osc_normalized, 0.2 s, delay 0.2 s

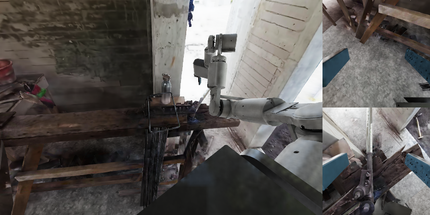R 511 -719 179, 18 -42 -89, -92 -39 0, 94. L 506 430 -125, 73 3 -68, 1 -100 -4, 94. Base. Head -36 40. Camera 46 -32 662, 62 -45 -64, -59 -81 0

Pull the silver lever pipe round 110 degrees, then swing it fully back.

[0.000, 0.000, 0.000, 0.000, 0.000, 0.000, -1.00, 0.000, 0.000, 0.000, 0.000, 0.000, 0.000, -1.00, 0.003, -0.004, 0.003, 0.000, 0.000]
